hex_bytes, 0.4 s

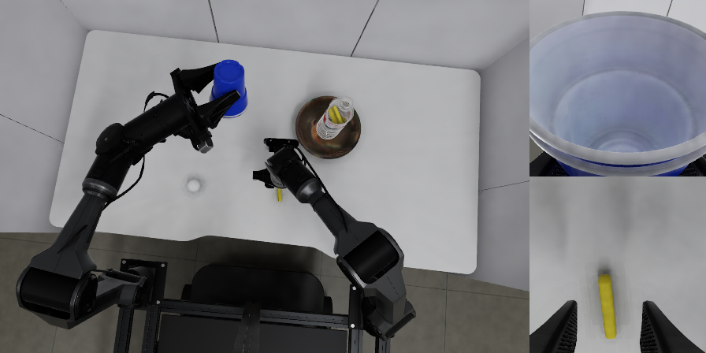R 46 956 139, 2 100 -2, 100 -2 -5, 33. L -67 584 254, 86 -23 45, -41 21 89, 55. Camera 1017, 0 99 16, 100 0 0

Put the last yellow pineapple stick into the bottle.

79B7D09657FC80671ED2180080080080080080075C
